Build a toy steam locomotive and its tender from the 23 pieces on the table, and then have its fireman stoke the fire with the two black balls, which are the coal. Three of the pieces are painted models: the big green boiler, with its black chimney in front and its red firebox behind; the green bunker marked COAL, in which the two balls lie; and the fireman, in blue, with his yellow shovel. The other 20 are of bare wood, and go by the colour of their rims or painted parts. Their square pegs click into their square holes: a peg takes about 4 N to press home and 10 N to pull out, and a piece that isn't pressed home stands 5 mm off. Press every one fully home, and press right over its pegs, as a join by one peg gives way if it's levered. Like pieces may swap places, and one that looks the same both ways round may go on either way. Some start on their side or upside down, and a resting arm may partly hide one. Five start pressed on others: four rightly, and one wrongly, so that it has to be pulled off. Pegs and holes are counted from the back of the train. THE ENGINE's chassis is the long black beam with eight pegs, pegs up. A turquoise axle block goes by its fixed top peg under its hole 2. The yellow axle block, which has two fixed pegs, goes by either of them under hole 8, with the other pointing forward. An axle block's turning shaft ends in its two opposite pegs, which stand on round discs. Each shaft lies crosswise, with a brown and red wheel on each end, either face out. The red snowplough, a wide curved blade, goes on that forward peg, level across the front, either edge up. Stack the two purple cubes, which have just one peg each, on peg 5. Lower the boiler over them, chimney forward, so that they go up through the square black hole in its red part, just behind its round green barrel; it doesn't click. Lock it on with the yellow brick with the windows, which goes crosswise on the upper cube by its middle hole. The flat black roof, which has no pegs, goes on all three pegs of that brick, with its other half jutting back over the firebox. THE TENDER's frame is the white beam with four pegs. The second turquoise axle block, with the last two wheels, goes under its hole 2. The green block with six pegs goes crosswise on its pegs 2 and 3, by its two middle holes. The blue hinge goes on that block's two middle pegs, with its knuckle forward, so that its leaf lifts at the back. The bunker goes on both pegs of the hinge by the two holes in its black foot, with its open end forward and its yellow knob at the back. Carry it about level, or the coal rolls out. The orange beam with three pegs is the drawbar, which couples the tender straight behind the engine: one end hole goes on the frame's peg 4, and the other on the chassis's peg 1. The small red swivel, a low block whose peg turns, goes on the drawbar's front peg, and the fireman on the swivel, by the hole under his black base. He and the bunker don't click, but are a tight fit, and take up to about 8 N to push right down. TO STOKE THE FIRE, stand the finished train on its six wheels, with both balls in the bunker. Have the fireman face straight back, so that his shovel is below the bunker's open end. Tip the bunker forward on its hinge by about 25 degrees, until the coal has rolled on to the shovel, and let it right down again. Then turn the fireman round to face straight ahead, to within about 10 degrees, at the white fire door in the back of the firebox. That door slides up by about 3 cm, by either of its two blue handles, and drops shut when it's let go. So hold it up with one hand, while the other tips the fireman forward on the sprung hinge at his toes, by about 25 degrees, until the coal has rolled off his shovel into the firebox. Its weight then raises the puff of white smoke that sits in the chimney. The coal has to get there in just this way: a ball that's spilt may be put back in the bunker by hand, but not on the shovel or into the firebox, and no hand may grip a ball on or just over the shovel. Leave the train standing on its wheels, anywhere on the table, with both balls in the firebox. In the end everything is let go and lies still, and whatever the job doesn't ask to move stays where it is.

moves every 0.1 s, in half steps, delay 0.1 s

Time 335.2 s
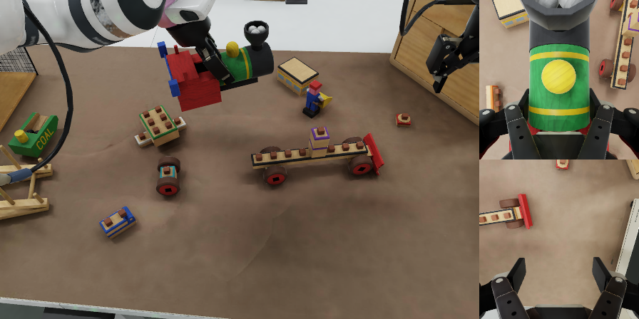C552 R592615375501600499600499497080e586538254 L490629408542590513530499405067e414544293

L555490467504502504490
L559488468504502504490
L569488465504502504490
L554488473
L560488474504502504490
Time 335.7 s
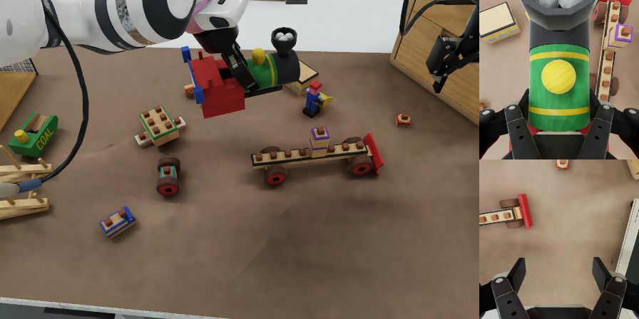C552 R592615375501600499600499497080e586538254 L503628401542590511527500404067e417544292

L564488476504502502490
L576488473504504502490
L563490482
L569492482
L573496483502502500490
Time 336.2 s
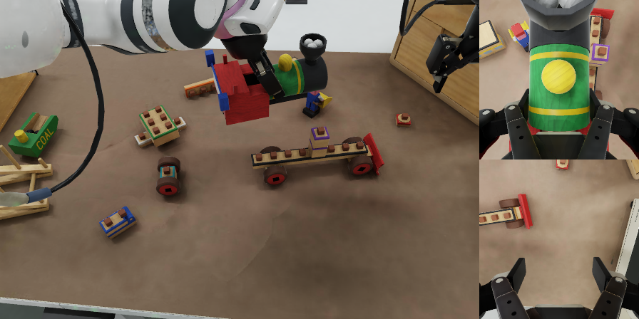C552 R592615375501600499600499497080e586538254 L515626394541590511524501403067e420544291

L585496480502504500490
L569498488
L573498487502504500490
L577498487502506500490
L589498482502506500490
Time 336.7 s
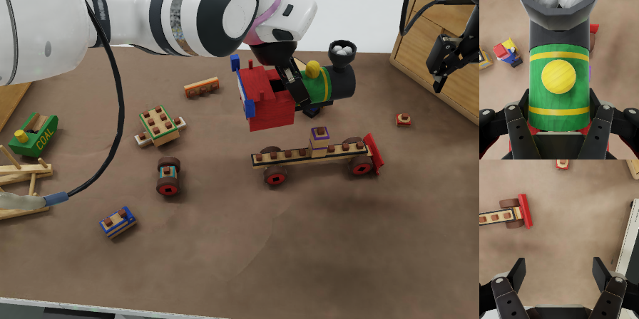C552 R592615375501600499600499497080e586538254 L527626388541591509520501402067e423546293

L571496487
L573500485502506498490
L567500490502508498490
L565500490502508500490
L563500490502506500490
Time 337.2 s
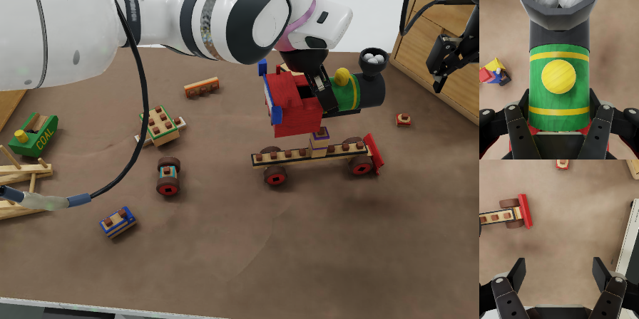C552 R592615375501600499600499497080e586538254 L540626383542590507515501401067e427548296

L556500493500506500490
L538500498
L525508506e517514512
L513514509
L509516507
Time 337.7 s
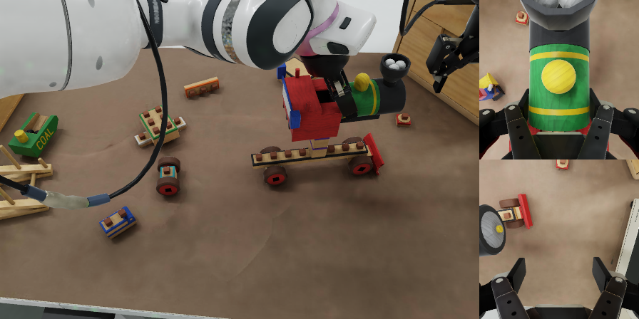C552 R592615375501600499600499497080e586538254 L547627380543590506511501401067e430551298

L509516505
L509516507
L509516507
L509514509
L507510509
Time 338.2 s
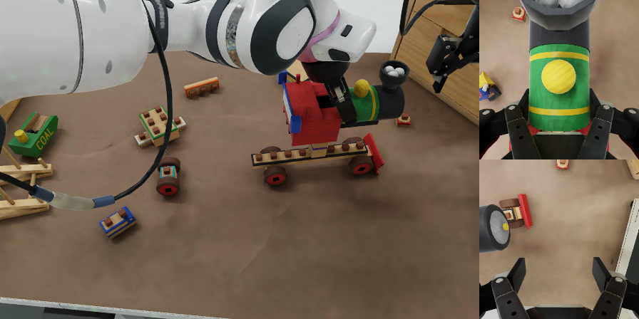C552 R592615375501600499600499497080e586538254 L548631380542591505511500401067e431552299

L507506507
L505502508
L505498508
L505498508
L505498508
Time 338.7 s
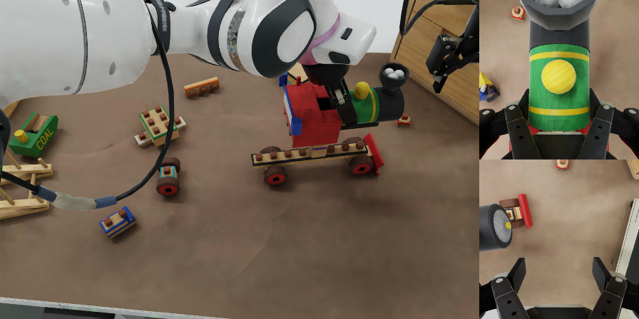C552 R592615375501600499600499497080e586538254 L548632380542591505511500401067e431552300

L503500506
L503500506
hold
hold
hold
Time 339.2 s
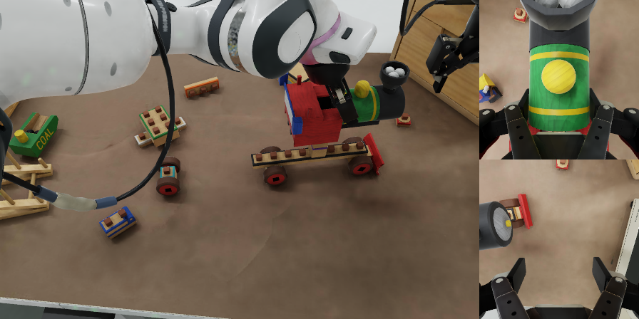C552 R592615375501600499600499497080e586538254 L548632381543590506512501401067e431552300

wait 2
L500504502
L500510502
L502514502
L502516500
L500518500
L500518500
L498518500
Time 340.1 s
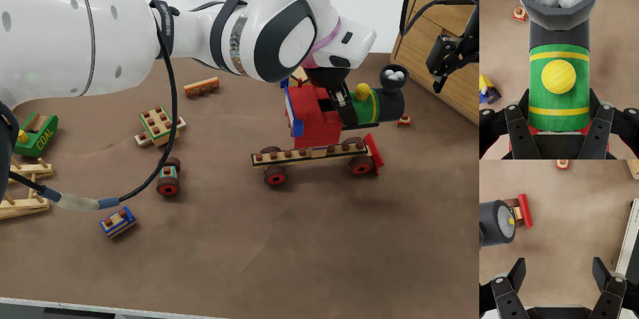C552 R592615375501600499600499497080e586538254 L549634381543590506512501401067e432553301

L498518498
L496514498
L496510496
L494506497
L494502497
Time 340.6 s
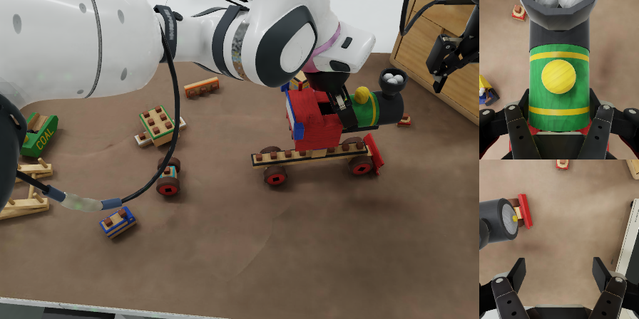C552 R592615375501600499600499497080e586538254 L549636382543590506512501401067e433554302

L494502497
L494502497
L494502497
L494502497
L494500497
L494498497
L496496496
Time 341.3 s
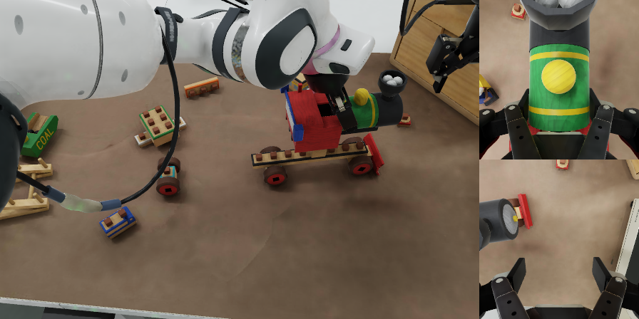C552 R592615375501600499600499497080e586538254 L549637382543590506512501401067e433554302

L496496496
L496496498
L496496498
hold
hold
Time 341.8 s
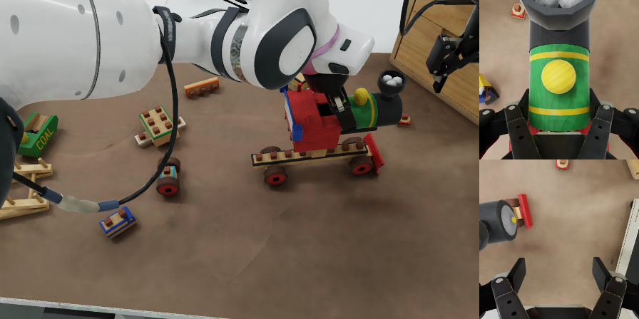C552 R592615375501600499600499497080e586538254 L549637381542590506512502401067e432553301

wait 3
L502500502
hold
L502502502
hold
L502504502
L502504502
L502506502
L502506500
L504508500
L504508500
L504508502
L504508502
L504508502
L504510502
L506510501
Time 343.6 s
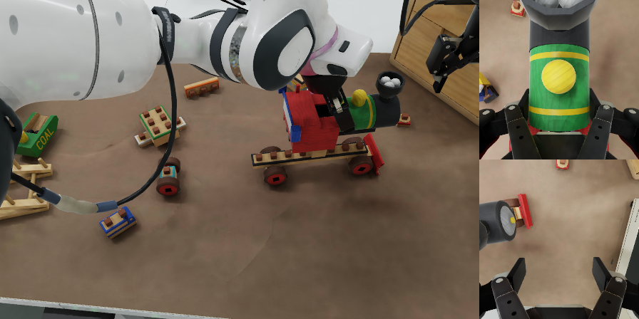C552 R592615375501600499600499497080e586538254 L548637381542591506512501401067e432553301

L506510503
L506510503
L506512503
L506512503
L506512503
L506510503
L506510503
L506510501
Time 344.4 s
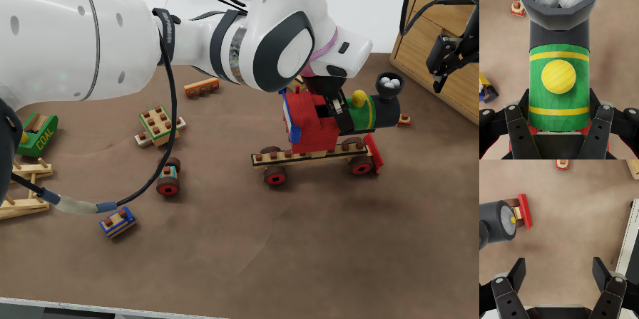C552 R592615375501600499600499497080e586538254 L548638381542590507512502401067e432553301

L504510502
L504510502
L504510502
L504510502
L504510502
L504510502
L502508502
L502496502
L502478500
L500470498
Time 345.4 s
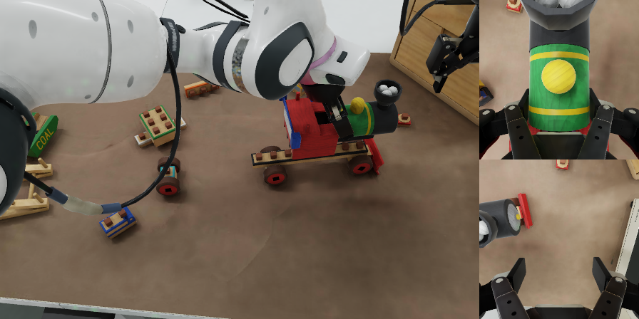C552 R592615375501600499600499497080e586538254 L549643382542590505512500401067e433555303

L500472498
L497478494
L495486492
L495496492
L493504493
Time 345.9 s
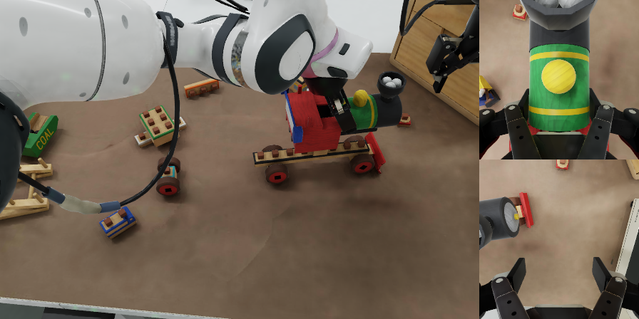C552 R592615375501600499600499497080e586538254 L549638382544590507511503401067e433554302

L493508493
L493508495
L496506496
L496504498
L496504498
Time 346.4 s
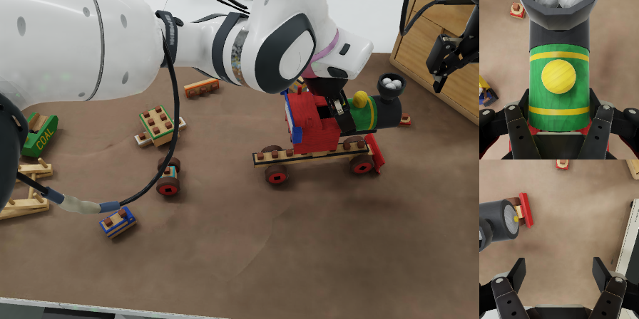C552 R592615375501600499600499497080e586538254 L549639381543590506511502401067e433554302

L498502500
hold
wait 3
L500506500
L500512500
L500518500
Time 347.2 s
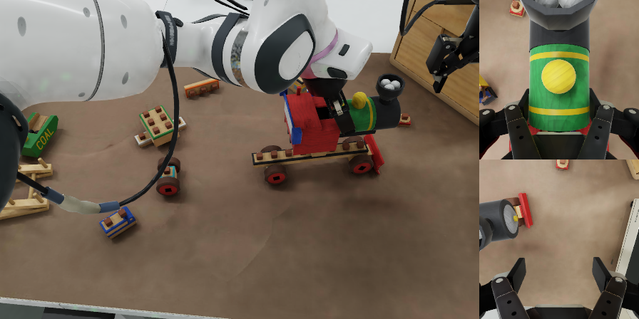C552 R592615375501600499600499497080e586538254 L549639381542590506512501401067e433554302

L502522500
L504524502
L508526503
L511528505
L514528505
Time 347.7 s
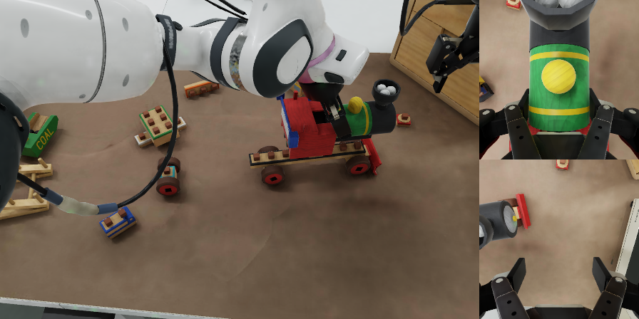C552 R592615375501600499600499497080e586538254 L547642381541591505512500401067e432554302

L517530506
L517530506
L517530506
L517530506
L517530506
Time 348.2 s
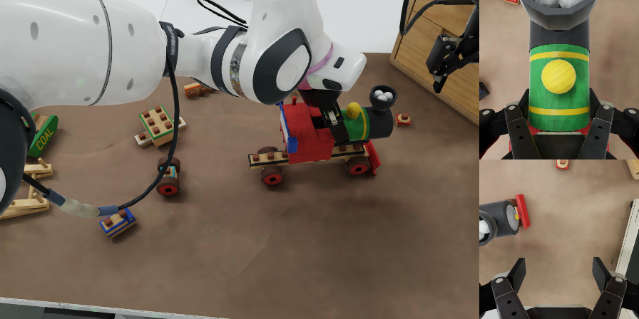C552 R592615375501600499600499497080e586538254 L547646381541591505512500401067e433555303

L519530506504502498490
L519528506504504498490
L519524506506504497490
L519520508506504495490
L519518508506504495490
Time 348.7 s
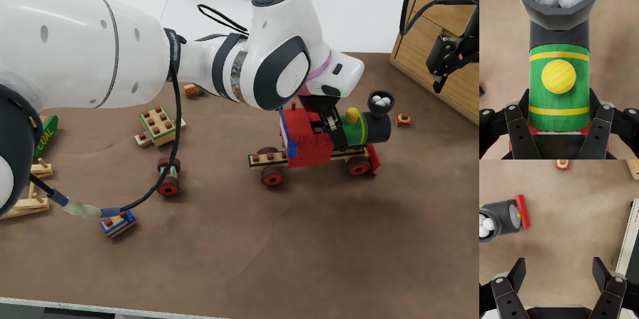C552 R592615375501600499600499497080e586538254 L547649381541591504513499401067e433556304

L517518508508504497490
L517518508508504497490
L517520508508504497490
L517520508506504497490
L517520508506504497490
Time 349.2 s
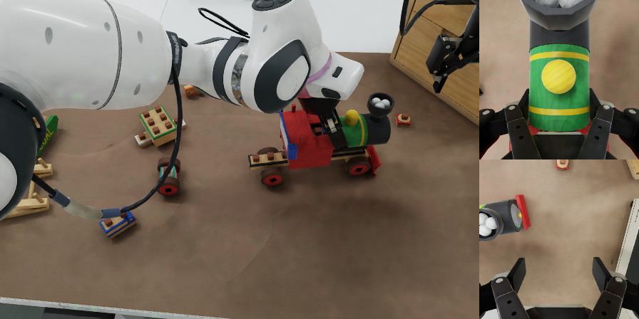C552 R592615375501600499600499497080e586538254 L547651381541591504513499401067e434556304

L517522508506504497490
L517524508508504497490
L517526508508504497490
L517524508506504497490
L515522509506504497490
L515518509506504497490
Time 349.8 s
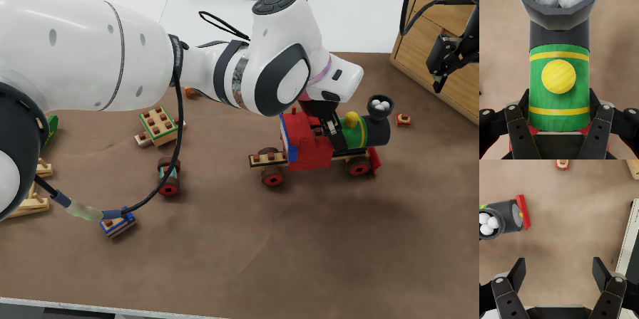C552 R592615375501600499600499497080e586538254 L547652381541591504513499401067e434557305

L515518509506504497490
L515518509506504497490
L513516509506504497490
L509514509506504497490
L503506508
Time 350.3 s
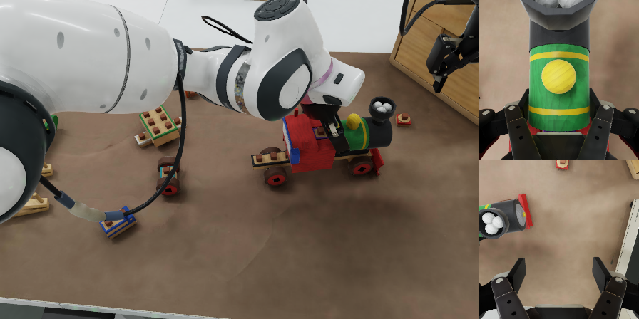C552 R592615375501600499600499497080e586538254 L549653381542591505513500401067e435557305

L499506506
L497506506
L497506506
L497506506
L497506506
L497506506
L497506506
L497506506
L497506506
L498502504
L500500502
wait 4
L500500502502500500514
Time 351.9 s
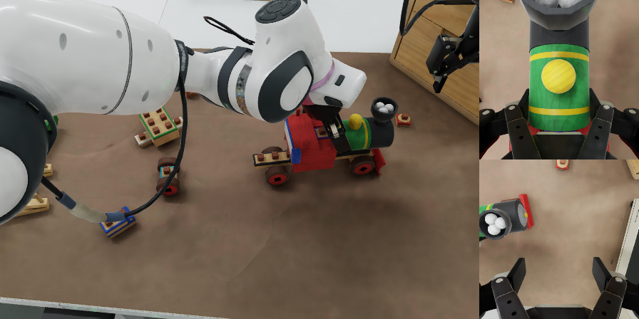C552 R592615375501600499600499497080e586538254 L550653381543590506511501401067e435558306

L500500502502500500514
L500500502500500500514
L500500498498500500509
L499496492
L499494492
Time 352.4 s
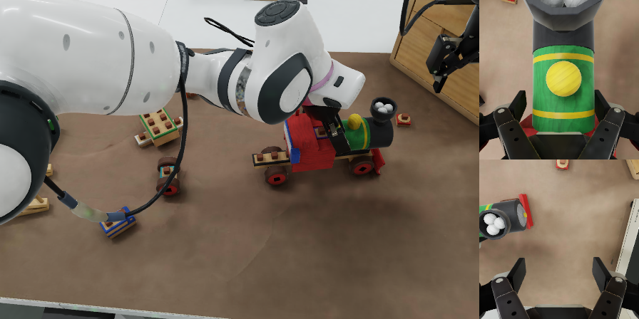C552 R592615375501600499600499497080e586538254 L550654382543590507511503401081e435558306

L499494492
L499494492
L499494492
L499494492
L499494492
L499494492
L499494494
L500494496
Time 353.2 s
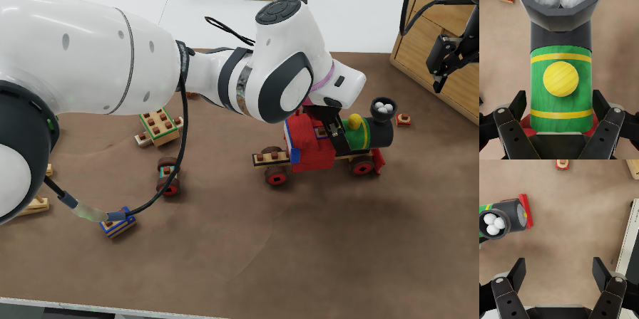C552 R592615375501600499600499497080e586538254 L550654382543590506510502401081e435558306

L500494498
L498496498
hold
hold
hold
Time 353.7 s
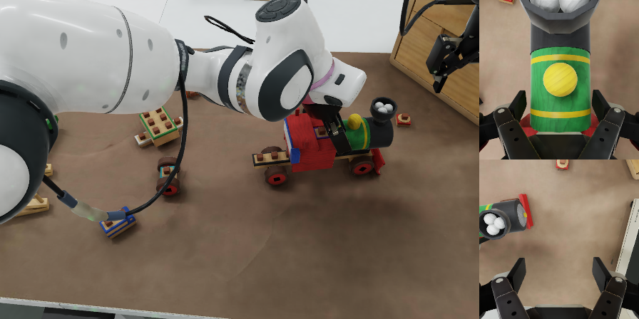C552 R592615375501600499600499497080e586538254 L550653381543590506511501401081e435558306

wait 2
L498462498
L498422498
L498386498
L498364500
L494372505502494502500
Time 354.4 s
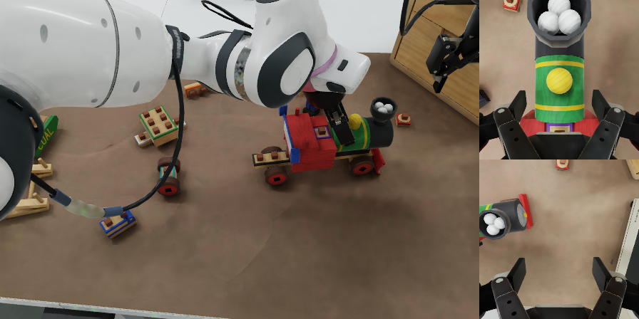C552 R592615375501600499600499497080e586538254 L550643381543590506511501401081e433555303

L491390509500488504500
L484434518501474508500
L475468530501462512500
L462494546503454516507
L457504552506450518507
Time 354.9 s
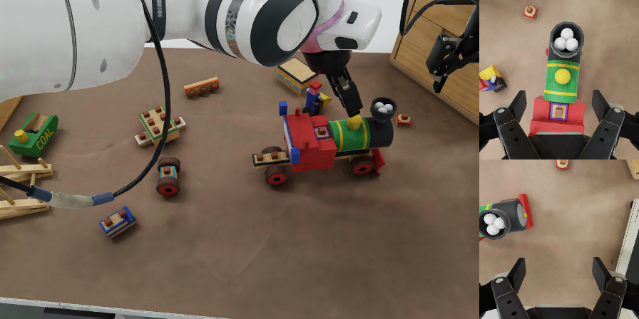C552 R592615375501600499600499497080e586538254 L546626382539592510524501403081e431551297

L445504559507450515506
L438500564509448513500
L430500569511450513500
L426502569513450511500
L442502550511464509500
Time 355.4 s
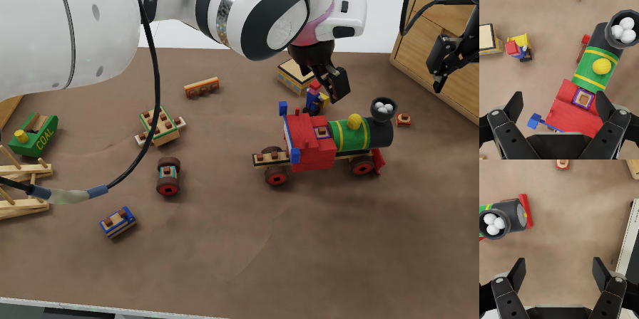C552 R592615375501600499600499497080e586538254 L535626393526594523553505416088e431550296

L442506548511466507500
L438508550513464507500
L442508546513468507500
L438510550515468507500
L437510552516468505500
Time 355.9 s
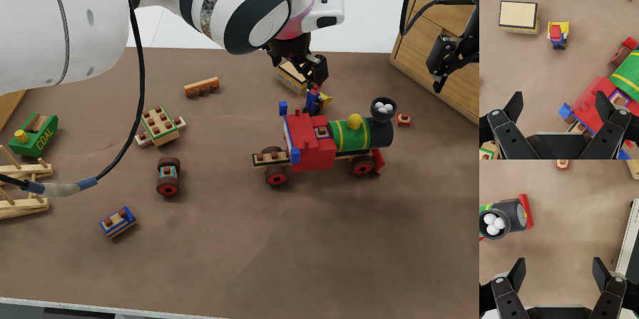C552 R592615375501600499600499497080e586538254 L523627402516594531572511431088e430549296

L442510552516470505500
L443512555518470502500
L441514558518468500500
L447514555518472498500
L445516557520472498500
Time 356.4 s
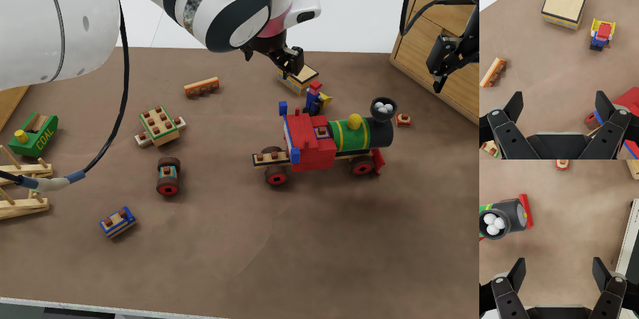C552 R592615375501600499600499497080e586538254 L509628412505592539585516450088e429549296

L443518561522470498500
L451518557522472498500
L451522557522472498500
L451526559524472496500
L459526556522476496500
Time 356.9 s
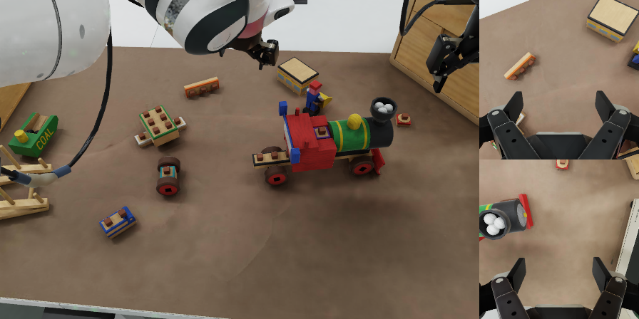C552 R592615375501600499600499497080e586538254 L495630421496588547594519471088e428549297

L459532560524476496500
L458538562526474494500
L469536555524478496500
L469542555526476494500
L467544557528474493500
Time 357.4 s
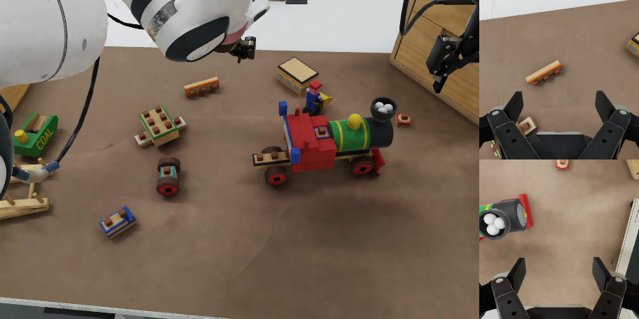C552 R592615375501600499600499497080e586538254 L482634431487583555598519494088e429550299

L480538548524480494500
L478546548525480492500
L479552550529476491500
L477562552535472489500
L480572548537470487500
